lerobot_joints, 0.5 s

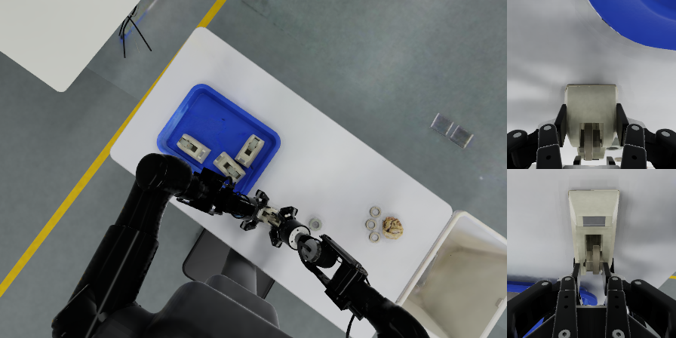R joints 59 -3 -21 71 49 -21 -13, 232 15 72, -5 42 -91, -99 -13 -1, 29. L joints -57 6 39 -71 113 5 1, 225 47 29, 7 -53 -84, 99 14 0, 49. Camera 306 148 1003, 3 2 -100, 56 -83 0
{"right_j1.pos": 58.9, "right_j2.pos": -3.3, "right_j3.pos": -21.1, "right_j4.pos": 71.1, "right_j5.pos": 49.2, "right_j6.pos": -21.3, "right_j7.pos": -12.8, "right_grip.pos": 33, "left_j1.pos": -57.5, "left_j2.pos": 6.1, "left_j3.pos": 38.8, "left_j4.pos": -70.8, "left_j5.pos": 112.8, "left_j6.pos": 4.8, "left_j7.pos": 1.4, "left_grip.pos": 57}

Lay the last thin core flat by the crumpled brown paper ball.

{"right_j1.pos": 58.3, "right_j2.pos": -3.2, "right_j3.pos": -20.5, "right_j4.pos": 71.0, "right_j5.pos": 48.4, "right_j6.pos": -21.5, "right_j7.pos": -13.1, "right_grip.pos": 0, "left_j1.pos": -57.5, "left_j2.pos": 6.1, "left_j3.pos": 38.8, "left_j4.pos": -70.8, "left_j5.pos": 112.8, "left_j6.pos": 4.8, "left_j7.pos": 1.4, "left_grip.pos": 8}
